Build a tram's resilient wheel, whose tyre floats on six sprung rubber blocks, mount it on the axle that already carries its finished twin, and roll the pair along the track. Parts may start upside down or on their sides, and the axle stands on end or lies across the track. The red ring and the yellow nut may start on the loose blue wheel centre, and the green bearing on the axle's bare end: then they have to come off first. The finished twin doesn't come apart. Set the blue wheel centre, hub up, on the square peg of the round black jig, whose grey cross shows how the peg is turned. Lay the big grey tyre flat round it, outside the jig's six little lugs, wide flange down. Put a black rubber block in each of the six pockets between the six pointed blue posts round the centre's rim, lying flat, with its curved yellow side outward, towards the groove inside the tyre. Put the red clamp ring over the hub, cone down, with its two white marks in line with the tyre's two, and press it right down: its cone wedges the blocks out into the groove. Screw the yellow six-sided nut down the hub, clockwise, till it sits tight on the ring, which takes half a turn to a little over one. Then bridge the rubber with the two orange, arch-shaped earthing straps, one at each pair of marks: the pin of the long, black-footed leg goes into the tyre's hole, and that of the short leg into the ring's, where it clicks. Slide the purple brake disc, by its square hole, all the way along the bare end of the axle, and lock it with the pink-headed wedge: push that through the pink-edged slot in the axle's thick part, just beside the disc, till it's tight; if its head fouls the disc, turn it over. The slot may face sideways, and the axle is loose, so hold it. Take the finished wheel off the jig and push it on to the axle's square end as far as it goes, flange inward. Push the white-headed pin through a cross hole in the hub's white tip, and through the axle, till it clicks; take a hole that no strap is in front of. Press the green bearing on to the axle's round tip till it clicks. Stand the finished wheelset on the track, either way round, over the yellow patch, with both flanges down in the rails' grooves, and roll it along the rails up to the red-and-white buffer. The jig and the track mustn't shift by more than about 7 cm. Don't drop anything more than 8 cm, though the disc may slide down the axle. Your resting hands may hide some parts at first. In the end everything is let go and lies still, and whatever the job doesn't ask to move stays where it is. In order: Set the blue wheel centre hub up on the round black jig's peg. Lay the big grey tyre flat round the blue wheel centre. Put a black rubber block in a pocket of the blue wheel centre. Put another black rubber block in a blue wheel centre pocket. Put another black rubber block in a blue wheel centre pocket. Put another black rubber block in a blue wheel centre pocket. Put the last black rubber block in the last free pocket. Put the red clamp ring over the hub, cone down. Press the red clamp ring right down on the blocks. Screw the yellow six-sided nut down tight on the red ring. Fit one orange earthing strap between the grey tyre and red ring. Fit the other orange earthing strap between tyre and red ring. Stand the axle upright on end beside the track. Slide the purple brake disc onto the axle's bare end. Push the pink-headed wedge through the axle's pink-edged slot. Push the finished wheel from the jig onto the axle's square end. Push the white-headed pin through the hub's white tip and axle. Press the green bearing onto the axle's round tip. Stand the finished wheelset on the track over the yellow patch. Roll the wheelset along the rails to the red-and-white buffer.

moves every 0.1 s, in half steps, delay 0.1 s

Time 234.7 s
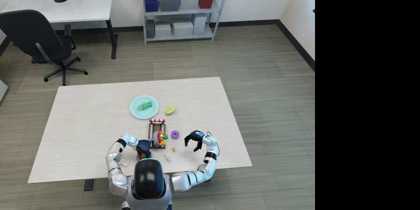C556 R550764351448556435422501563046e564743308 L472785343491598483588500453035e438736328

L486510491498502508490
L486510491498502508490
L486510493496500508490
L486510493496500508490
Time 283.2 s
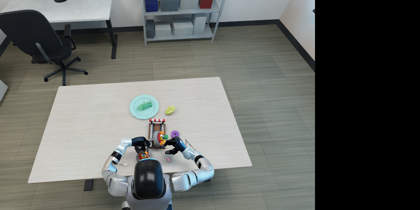C556 R512760346414517452456428553040e564742308 L478757339547497412588498547010e430750313

R575506518487502471500 L500500508532512506494
R571504520489504473500 L499500510528510505494
R571504516489504473500 L499502510528510505494
R579506516488504469500 L499502510532512506494
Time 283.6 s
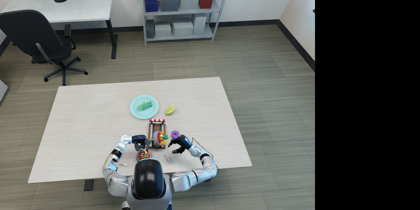C556 R521761347419526448444440557040e566736309 L477757340542514410591493541010e430748315

R571504516491506474500 L501502510528512503494
R575504516490506469500 L501504512530512504494
R583506514488504463500 L499506514536514506494
R569500516493506474500 L499504510528510505494
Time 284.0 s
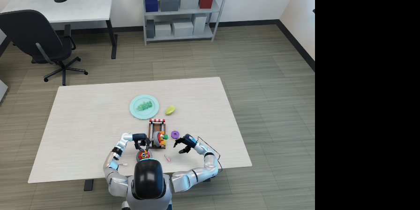C556 R532763348426536443433455559040e567733310 L477758342535531412594489534010e432747318

R567502513491508472500 L499506512530512506494
R573502512490506465500 L501508514536512504494
R575502514488506457500 L499512520544516506494
R571500514486506455500 L499514520544516506494
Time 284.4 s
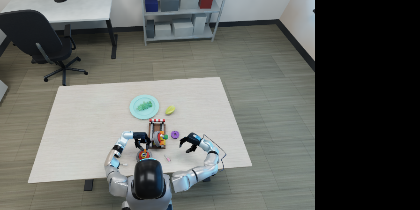C556 R541764349435545439425473560040e566731311 L476759344528549417596487524010e434745320

R556500509484504455500 L499514522544516506494
R546498510484506455500 L499516520544516506494
R532500506490506467500 L499518518546516506494
R520502503495506484500 L499520518546516506494
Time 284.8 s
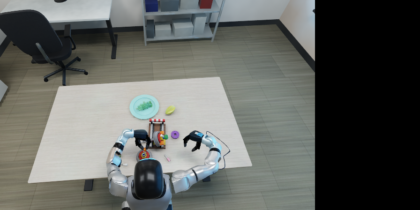C556 R548764350448554434420497560040e567727312 L475762347518570431598486511010e436743323

R516500503500508494500 L499522518546516506494
R516496507502508496500 L501522516544516506494
R516494507502508496500 L501524514544516506494
R516494507502508498500 L501524514546518506494
